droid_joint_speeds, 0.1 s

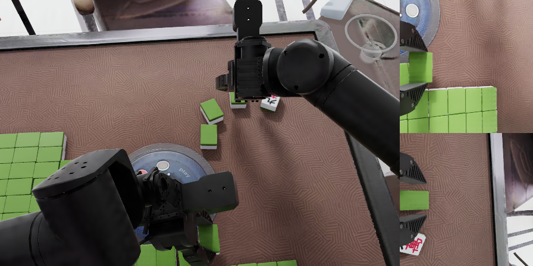R joints -70 -19 67 -58 -109 40 -55, 664 -95 59, 50 0 -87, -4 -100 -2, 50. L joints -58 37 -67 -132 24 87 -45, 329 6 61, 2 -35 -94, -100 -2 -1, 49. Camera 161 28 752, 49 -3 -87, -7 -100 0

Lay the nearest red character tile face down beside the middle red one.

[0.01, -0.02, -0.01, -0.04, -0.01, 0.00, 0.00, 0.54, 0.00, 0.03, -0.01, -0.02, -0.01, -0.03, 0.01, 0.94]
